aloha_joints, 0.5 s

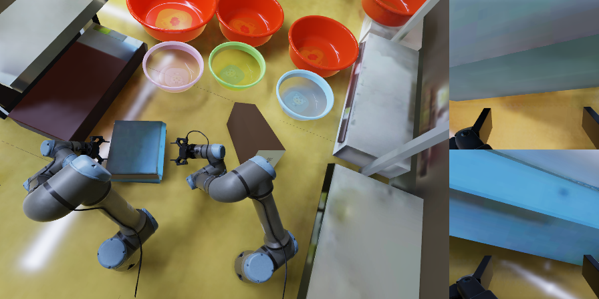R joints -51 -137 -105 22 127 -52, 541 174 51, 9 85 -51, 92 12 36, 88. L joints -35 -112 -116 -57 53 150, 506 510 37, 37 -52 -77, -92 -9 -38, 88. Camera 9 -20 1369, 41 -7 -91, 9 -99 12
[-0.615, -1.956, -2.033, -0.993, 0.918, 2.625, 1.00, -0.883, -2.396, -1.832, 0.391, 2.222, -0.914, 1.00]

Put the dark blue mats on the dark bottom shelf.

[-0.637, -1.949, -2.053, -0.962, 0.914, 2.599, 1.00, -0.834, -2.426, -1.780, 0.391, 2.183, -0.875, 1.00]
